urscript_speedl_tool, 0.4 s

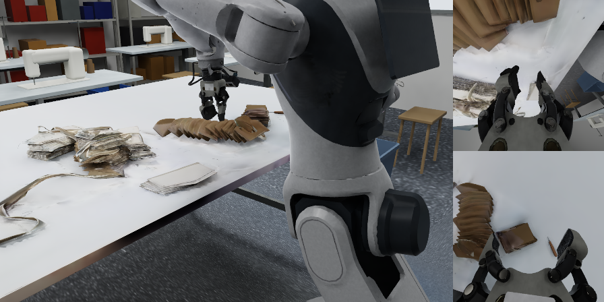R 128 260 1543, -71 61 36, 44 -2 90, 121. L -33 341 1192, 7 100 -5, 82 -9 -56, 32. Camera 451, 0 35 93, 100 0 0

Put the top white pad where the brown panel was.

speedl(in_tool([0.000, 0.000, 0.000, 0.00, 0.00, 0.00]), a=5) # right
rq_move(0) # right
speedl(in_tool([-0.143, 0.010, 0.013, 0.00, -0.01, 0.20]), a=5) # left
rq_move(186) # left
